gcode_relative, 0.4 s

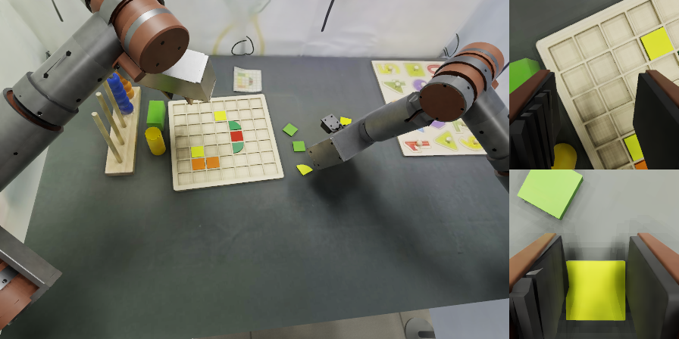R 522 -56 32, 32 19 -93, 50 -86 -1, 25. L 604 227 110, 35 -12 -93, -34 -94 0, 32. Camera 205 163 564, 46 -12 -88, -8 -99 9

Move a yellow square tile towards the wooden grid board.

T1 G91 G1 X-0.6 Y0.8 Z-7.7 A0.0 B0.0 C0.0 S20.9
T2 G91 G1 X0.0 Y0.0 Z0.0 A0.0 B0.0 C0.0 S31.1
